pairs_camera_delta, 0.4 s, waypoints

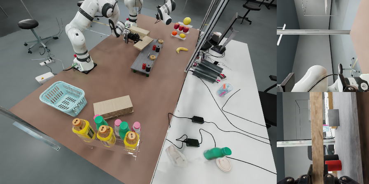R 32 -605 1332, 83 52 -21, -13 54 83, 18. L 229 -1023 1409, -29 -76 58, -5 62 78, 74. Camera 874, 7 -59 -81

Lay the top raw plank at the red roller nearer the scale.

R: position x=+43 y=-49 z=+88 rotation rx=-0.3 ry=-1.4 rz=-2.0 grip=-18 | L: position x=+0 y=+0 z=+0
